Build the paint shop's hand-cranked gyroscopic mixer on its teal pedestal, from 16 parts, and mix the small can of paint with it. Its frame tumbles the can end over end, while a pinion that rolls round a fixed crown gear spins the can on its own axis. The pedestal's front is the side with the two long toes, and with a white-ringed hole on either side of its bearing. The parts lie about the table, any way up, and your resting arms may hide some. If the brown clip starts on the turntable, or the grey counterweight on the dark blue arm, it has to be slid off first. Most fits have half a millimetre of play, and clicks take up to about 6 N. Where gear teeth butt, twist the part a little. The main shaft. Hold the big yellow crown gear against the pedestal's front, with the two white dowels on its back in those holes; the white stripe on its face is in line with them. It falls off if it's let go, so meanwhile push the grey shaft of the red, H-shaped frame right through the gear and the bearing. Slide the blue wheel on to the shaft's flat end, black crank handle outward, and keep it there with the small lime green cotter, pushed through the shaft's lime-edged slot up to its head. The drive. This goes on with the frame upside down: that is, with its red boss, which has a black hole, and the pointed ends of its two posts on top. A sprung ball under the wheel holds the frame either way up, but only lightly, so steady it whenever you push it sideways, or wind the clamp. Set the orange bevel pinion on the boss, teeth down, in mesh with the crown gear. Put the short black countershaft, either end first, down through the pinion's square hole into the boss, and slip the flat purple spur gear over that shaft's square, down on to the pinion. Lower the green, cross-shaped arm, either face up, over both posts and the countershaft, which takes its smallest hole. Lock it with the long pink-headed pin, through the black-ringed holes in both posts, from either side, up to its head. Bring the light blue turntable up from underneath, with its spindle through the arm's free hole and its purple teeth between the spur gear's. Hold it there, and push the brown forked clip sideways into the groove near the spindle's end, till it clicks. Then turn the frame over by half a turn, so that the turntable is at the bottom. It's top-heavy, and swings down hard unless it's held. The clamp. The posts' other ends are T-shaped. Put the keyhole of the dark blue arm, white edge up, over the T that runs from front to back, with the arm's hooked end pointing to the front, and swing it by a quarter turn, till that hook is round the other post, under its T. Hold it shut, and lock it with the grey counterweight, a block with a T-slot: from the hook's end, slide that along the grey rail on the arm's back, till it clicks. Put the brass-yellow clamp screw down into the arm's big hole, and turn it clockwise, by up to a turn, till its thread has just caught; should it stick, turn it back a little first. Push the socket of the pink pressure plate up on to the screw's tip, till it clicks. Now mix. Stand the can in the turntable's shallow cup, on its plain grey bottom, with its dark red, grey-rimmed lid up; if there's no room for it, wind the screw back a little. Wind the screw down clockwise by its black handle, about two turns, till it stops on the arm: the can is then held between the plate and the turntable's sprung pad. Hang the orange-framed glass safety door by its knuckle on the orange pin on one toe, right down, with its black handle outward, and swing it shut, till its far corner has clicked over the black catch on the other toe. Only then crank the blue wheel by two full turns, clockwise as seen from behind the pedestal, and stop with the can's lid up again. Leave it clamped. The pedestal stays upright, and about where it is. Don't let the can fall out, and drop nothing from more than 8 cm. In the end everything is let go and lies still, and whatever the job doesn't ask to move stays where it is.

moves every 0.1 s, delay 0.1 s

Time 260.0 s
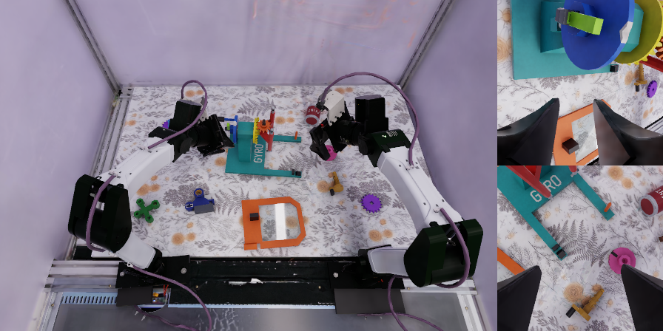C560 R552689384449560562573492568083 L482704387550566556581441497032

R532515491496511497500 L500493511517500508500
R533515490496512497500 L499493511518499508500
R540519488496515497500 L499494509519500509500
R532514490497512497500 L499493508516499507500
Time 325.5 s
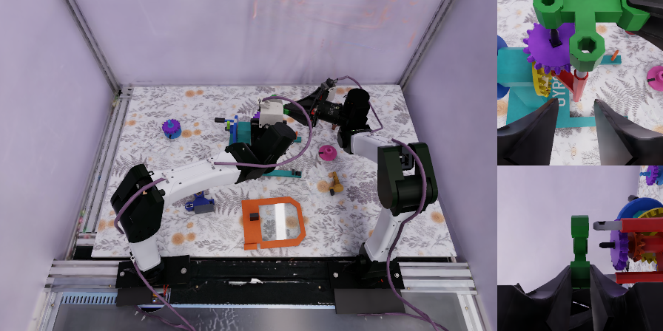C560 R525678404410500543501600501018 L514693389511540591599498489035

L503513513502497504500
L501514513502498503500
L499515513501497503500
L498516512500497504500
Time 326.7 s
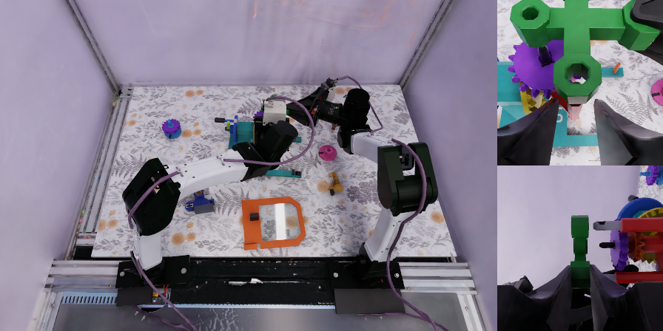C560 R525678404410500543501600501018 L516696395510536593599497490035

L498516502498499505500
L498516501498499505500
L498516501498499504500
L498514501498499504500
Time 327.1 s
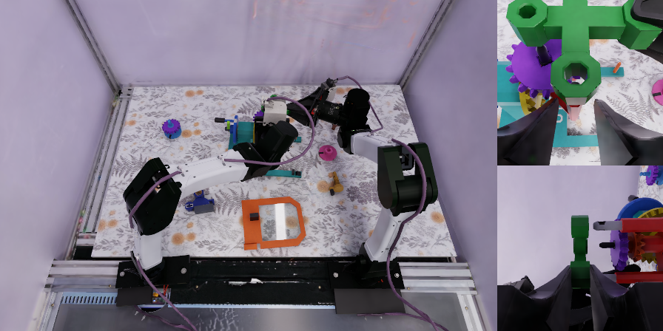C560 R525678404410500543501600501018 L516697395510537592600498490035

L498509501499499503500
L497504500499499502465
L497500500500499501465
L497499500500499501477
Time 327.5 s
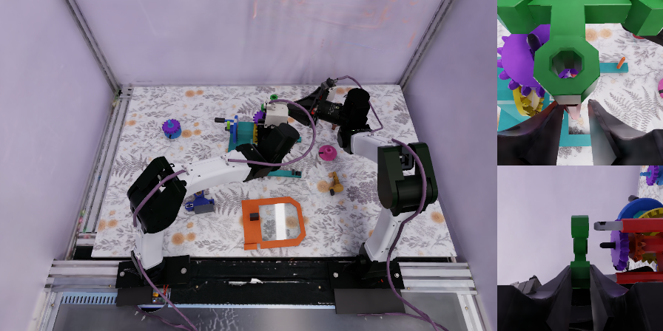C560 R525677405410500543501600501018 L516700396509538592600501490014

L498499500500500500487
L499499499500500500487
L498499500500500500487
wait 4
R499501500
R499502500
R499503500501500500490
R498504499
R498504499
R498506499
R498507499
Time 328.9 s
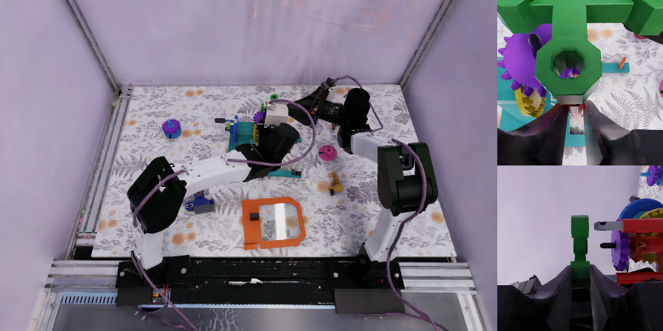C560 R525677405410500543501600502018 L516700396509538592600501490014

R498509499
R498510499
R498512499
R498513499
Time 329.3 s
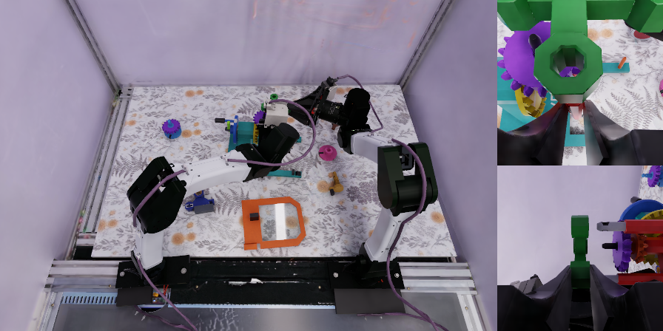C560 R525677405410499543501600504018 L516700395509538592600501490014

R498513499
R498514499
R498514499
R498514499
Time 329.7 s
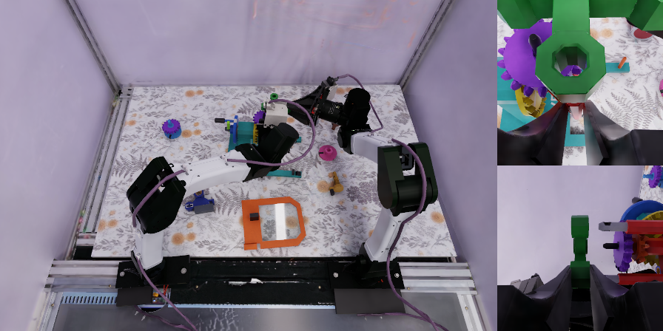C560 R525676404410498543500600505018 L516700395509538592599501490014

R498514499
R499515500
R499514500497500500490
R500510501
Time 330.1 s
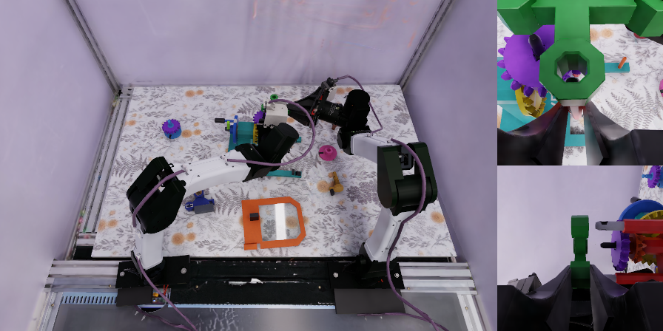C560 R525679404410499543501600503018 L516700395509538592599501490014

R500504500
hold
hold
R499501500
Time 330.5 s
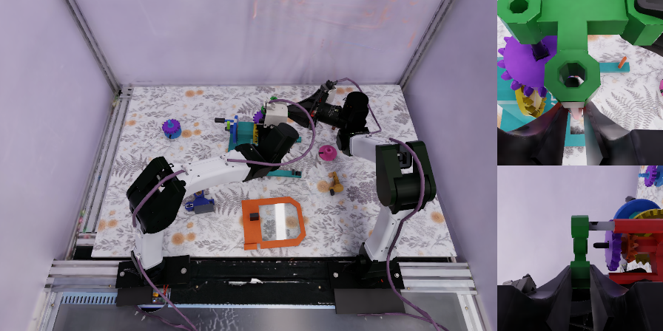C560 R525680404410499543500600503018 L516700395509539592599501490014

hold
R498503500
R498504500
R498505500
R498506500
R498507500
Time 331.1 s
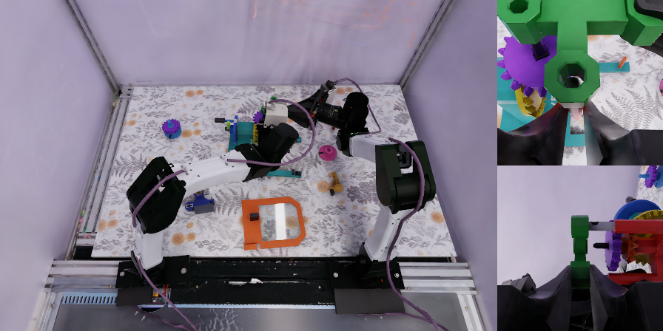C560 R525680404410498544500600504018 L516700395509539592599501490014

R499508500
R499508500
R499507500
R499504500
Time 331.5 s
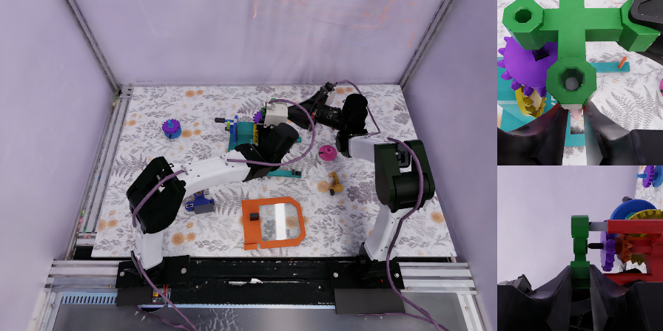C560 R525682405410499544500600502018 L516700395509539592599501490014

R499502500
R499502500
R499503500
R499505500
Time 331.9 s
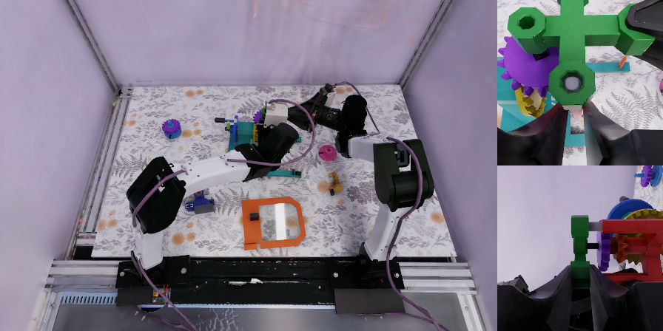C560 R525683405410499544500600502018 L516700395509539592599501490014

R499507500
R499508500
R499509500500500499490
R499508500
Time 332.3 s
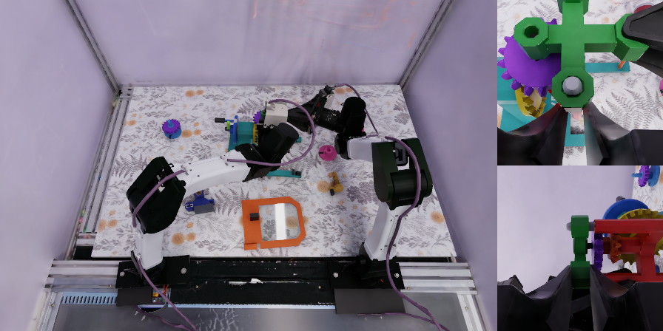C560 R525686405410500544500600502018 L516700395509539592599501490014

R499505500
R500502500
hold
hold
hold
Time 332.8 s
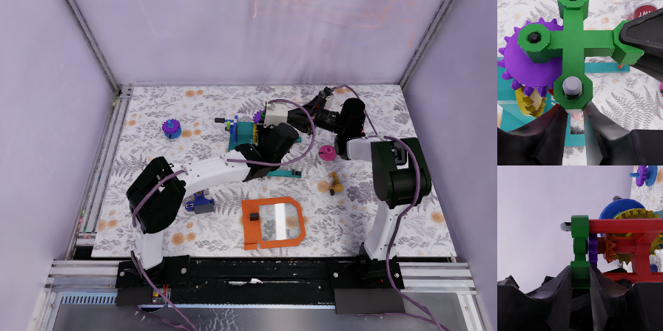C560 R525686405410500544501600502018 L516700395509539592600501490014

hold
R500499500500500500530
R501497500500500500530
R501497500500500500527
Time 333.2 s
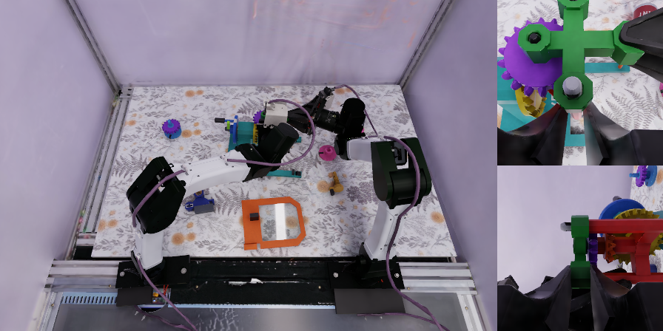C560 R525686405410500544501600502044 L516700395509539592600501490014

R501497500
R506498500
R512499499
R519499499
R523499498
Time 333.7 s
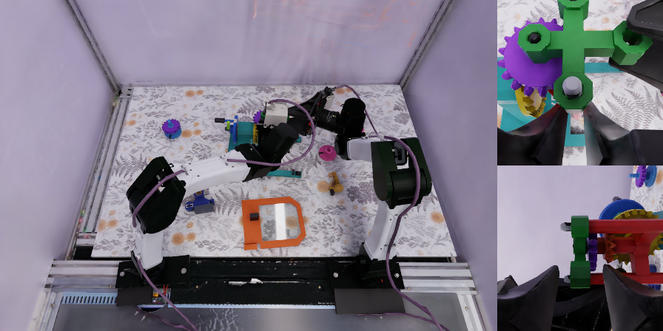C560 R526687405410500544501600502046 L516700395509539592600501490014

R523498496
R517497494
R513496493501497500500
R510494493502497500500
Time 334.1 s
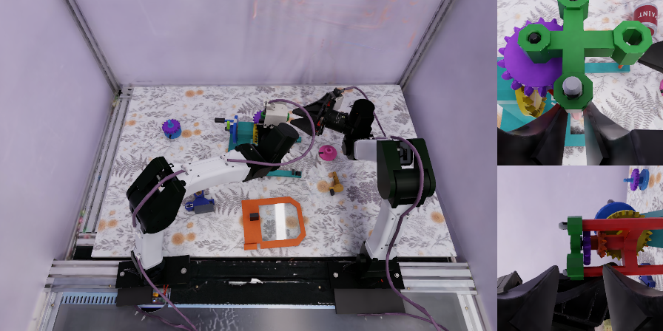C560 R533688405411501546501600500046 L516700395509539592600501490014

R511493494502497500500
R511493494
R511493494
R510493494
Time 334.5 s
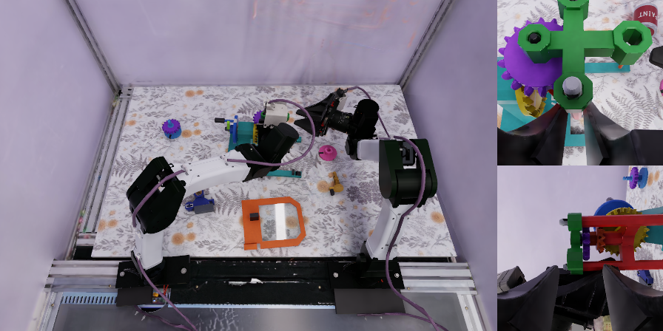C560 R536688405411501545501600500046 L516700395509539592600501490014

R507493494
R504493494
R502493494
R502493494
